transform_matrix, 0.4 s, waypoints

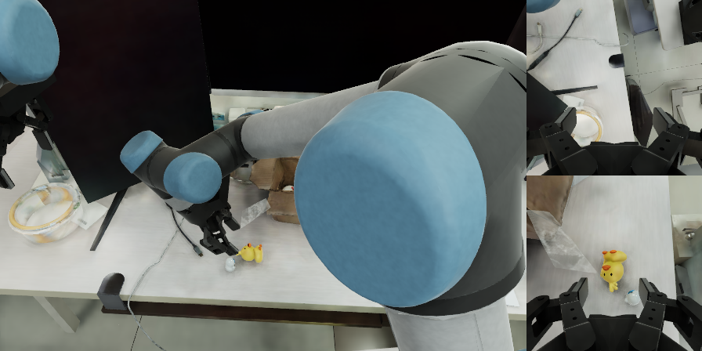R 368 95 80, -2 -50 -87, -100 5 0, 58. L 326 400 346, 0 1 -100, -96 27 0, 85. Camera -109 49 720, 72 -3 -69, -4 -100 0
right matrix: -0.041 -0.999 -0.024 0.368 -0.864 0.047 -0.501 0.095 0.502 0.000 -0.865 0.080; gripper: 0.058
left matrix: -0.270 -0.963 0.001 0.326 -0.963 0.270 0.008 0.400 -0.008 0.001 -1.000 0.346; gripper: 0.085

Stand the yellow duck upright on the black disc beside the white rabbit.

right matrix: -0.059 -0.998 -0.036 0.367 -0.866 0.069 -0.496 0.064 0.497 0.002 -0.868 0.027
left matrix: -0.270 -0.963 0.002 0.325 -0.963 0.270 0.007 0.400 -0.008 0.000 -1.000 0.346
